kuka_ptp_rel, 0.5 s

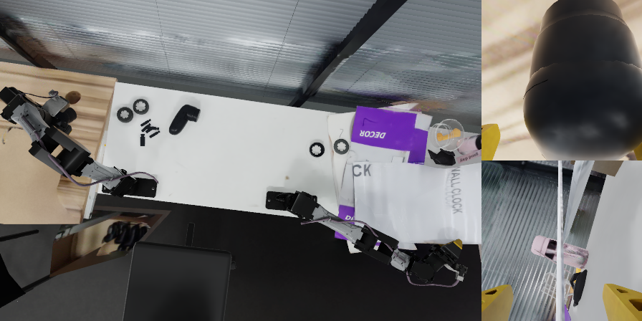R joints -113 179 138 73 -72 105, -87 -938 77, 78 -61 18, -3 -31 -95, 63. L joints 55 109 79 -59 0 82, 199 600 55, 0 1 -100, -45 -89 -1, 92. Camera 6 -6 1390, 10 -7 -99, 10 -99 8

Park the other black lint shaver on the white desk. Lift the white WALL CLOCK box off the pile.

R: PTP_REL {A1 0.04, A2 -0.03, A3 -0.12, A4 0.10, A5 0.08, A6 -0.21}
R: GRIP(62.4)
L: PTP_REL {A1 0.17, A2 0.81, A3 -1.85, A4 2.77, A5 0.31, A6 0.16}
L: GRIP(92.1)
